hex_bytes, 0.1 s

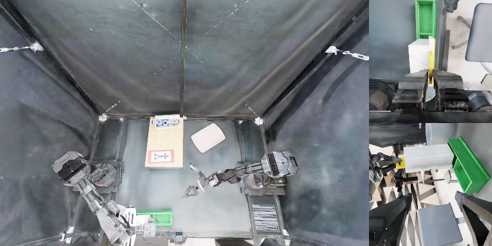R 24 958 41, -88 19 -43, 18 98 7, 61. L -207 892 -88, 2 100 -2, 4 -2 -100, 5. Camera 1135, 2 90 44, 100 -3 0

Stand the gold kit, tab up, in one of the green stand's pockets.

80080080080080080004880380781A8107F1800FFF
